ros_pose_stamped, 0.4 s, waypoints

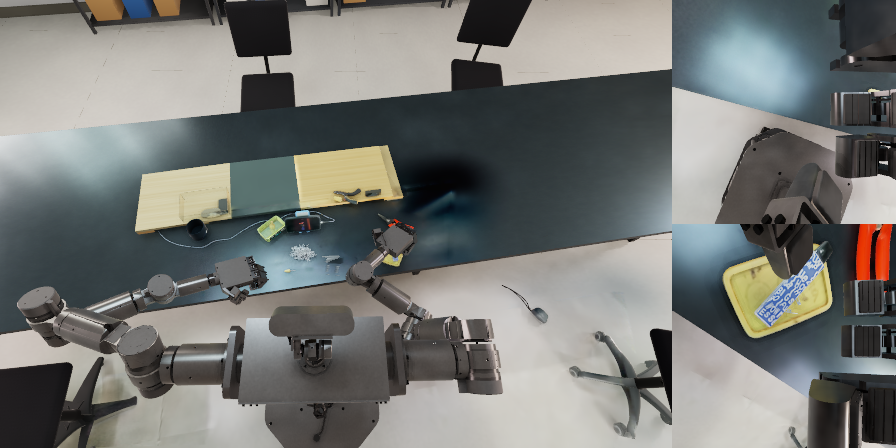R 473 -307 84, 5 -12 -99, -24 96 -13, 33, tips -59 -68 135, -66 -108 131, -42 -125 130, -5 -90 64. L 281 248 130, -29 4 -96, 74 -62 -25, 10, tips -58 97 113, -55 109 109, -31 132 119, -11 105 32. Camera -94 -28 1317, 47 -3 -88, -2 -100 2
right_pose: {position: {x: 0.4731, y: -0.3072, z: 0.0838}, orientation: {x: -0.124, y: 0.990, z: -0.065, w: 0.019}}
right_gripper: {position: 0.0329}
right_thumb: {thumb_x: -0.0591, thumb_y: -0.0683, thumb_z: 0.1350}
right_index: {index_x: -0.0657, index_y: -0.1082, index_z: 0.1311}
right_middle: {middle_x: -0.0417, middle_y: -0.1254, middle_z: 0.1300}
right_ring: {ring_x: -0.0055, ring_y: -0.0900, ring_z: 0.0642}
left_pose: {position: {x: 0.2807, y: 0.2484, z: 0.1303}, orientation: {x: -0.893, y: -0.426, z: 0.122, w: 0.081}}
left_gripper: {position: 0.0096}
left_thumb: {thumb_x: -0.0575, thumb_y: 0.0967, thumb_z: 0.1126}
left_index: {index_x: -0.0549, index_y: 0.1092, index_z: 0.1087}
left_middle: {middle_x: -0.0305, middle_y: 0.1318, middle_z: 0.1188}
left_ring: {ring_x: -0.0109, ring_y: 0.1045, ring_z: 0.0324}

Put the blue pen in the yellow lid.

right_pose: {position: {x: 0.4732, y: -0.3012, z: 0.1038}, orientation: {x: -0.124, y: 0.990, z: -0.062, w: 0.020}}
right_gripper: {position: 0.0358}
right_thumb: {thumb_x: -0.0592, thumb_y: -0.0687, thumb_z: 0.1347}
right_index: {index_x: -0.0654, index_y: -0.1075, index_z: 0.1306}
right_middle: {middle_x: -0.0413, middle_y: -0.1245, middle_z: 0.1294}
right_ring: {ring_x: -0.0055, ring_y: -0.0899, ring_z: 0.0639}
left_pose: {position: {x: 0.2800, y: 0.2488, z: 0.1306}, orientation: {x: -0.893, y: -0.427, z: 0.124, w: 0.073}}
left_gripper: {position: 0.0100}
left_thumb: {thumb_x: -0.0574, thumb_y: 0.0972, thumb_z: 0.1117}
left_index: {index_x: -0.0547, index_y: 0.1083, index_z: 0.1079}
left_middle: {middle_x: -0.0305, middle_y: 0.1315, middle_z: 0.1187}
left_ring: {ring_x: -0.0110, ring_y: 0.1046, ring_z: 0.0322}
